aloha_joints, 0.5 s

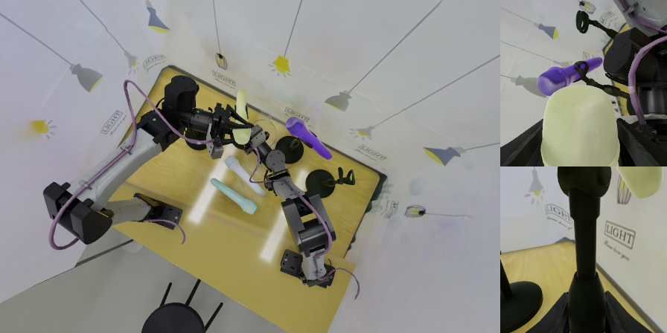R joints 40 132 62 71 -20 0, 400 97 123, 51 86 0, 86 -51 0, 24. L joints -14 90 68 -13 63 93, 345 69 280, 14 -96 -26, -52 15 -84, 51. Camera 205 -8 856, 9 4 -99, 35 -94 0
[-0.248, 1.570, 1.182, -0.222, 1.101, 1.619, 0.56, 0.694, 2.305, 1.076, 1.235, -0.345, 0.002, 0.27]

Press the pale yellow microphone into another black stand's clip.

[-0.251, 1.570, 1.182, -0.217, 1.098, 1.611, 0.95, 0.693, 2.307, 1.080, 1.232, -0.350, 0.003, 0.67]
